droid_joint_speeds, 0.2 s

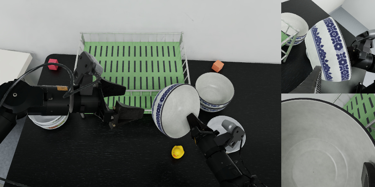R joints 33 59 -12 18 -35 39, 280 -172 243, 91 37 -18, 7 -58 -82, 6. L joints -26 71 -69 -61 55 36, 244 8 408, 23 -88 -41, -79 -41 45, 100. Camera -12 -17 859, 52 0 -85, 1 -100 1

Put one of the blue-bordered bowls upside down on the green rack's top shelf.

[0.26, 0.26, -0.02, 0.06, -0.57, 0.12, 1.00, 0.00, 0.00, 0.00, 0.00, 0.00, 0.00, 0.00]
